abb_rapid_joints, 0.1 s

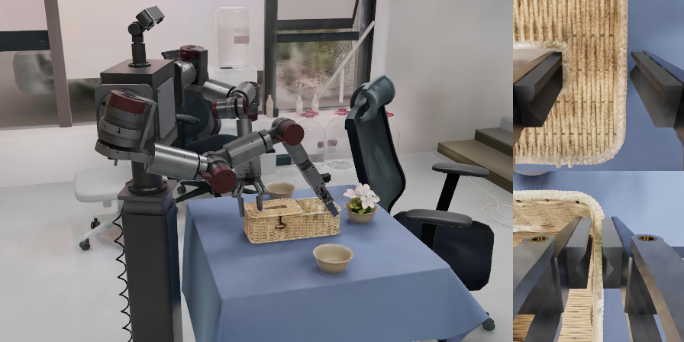R joints 161 -104 -85 -39 -8 77 5, 586 -44 93, 49 19 -85, 36 -93 0, 7. L joints 4 106 0 -65 -76 69 -30, 317 -81 88, 11 -29 -95, -94 -35 0, 48. Camera 517 -1773 857, -10 93 -34, 99 11 0
T_ROB_R: MoveAbsJ [161.3,-104.0,-85.5,-38.8,-7.9,76.9,4.6], vmax, fine, tool0;
T_ROB_R: g_MoveTo 6.8;
T_ROB_L: MoveAbsJ [4.1,106.5,-0.3,-64.6,-76.3,69.3,-29.6], vmax, fine, tool0;
T_ROB_L: g_MoveTo 47.5;

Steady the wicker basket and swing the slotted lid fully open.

T_ROB_R: g_MoveTo 0.0;
T_ROB_L: MoveAbsJ [3.9,106.7,-0.3,-64.3,-76.5,69.3,-29.5], vmax, fine, tool0;
T_ROB_L: g_MoveTo 42.7;
